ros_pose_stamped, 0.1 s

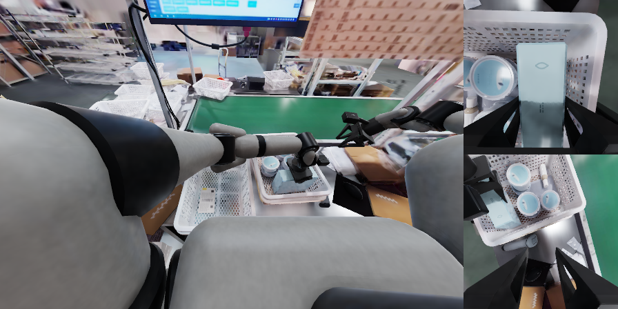R 494 -419 313, 26 39 -88, 94 -30 14, 47. L 406 -254 176, 10 -33 -94, -99 -11 -7, 60. Base. Camera 64 62 678, 69 -1 -73, 0 -100 2
right_pose: {position: {x: 0.4939, y: -0.4194, z: 0.3132}, orientation: {x: -0.774, y: -0.585, z: -0.227, w: 0.081}}
right_gripper: {position: 0.0468}
left_pose: {position: {x: 0.4057, y: -0.2540, z: 0.1756}, orientation: {x: 0.731, y: -0.659, z: 0.152, w: 0.090}}
left_gripper: {position: 0.0602}
base: {forward: 0.0000, left: 0.0000, turn_left: 0.000}

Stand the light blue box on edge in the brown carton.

right_pose: {position: {x: 0.4940, y: -0.4193, z: 0.3131}, orientation: {x: -0.774, y: -0.586, z: -0.227, w: 0.081}}
right_gripper: {position: 0.0476}
left_pose: {position: {x: 0.4037, y: -0.2425, z: 0.1951}, orientation: {x: 0.738, y: -0.655, z: 0.137, w: 0.088}}
left_gripper: {position: 0.0193}
base: {forward: 0.0000, left: 0.0000, turn_left: 0.001}
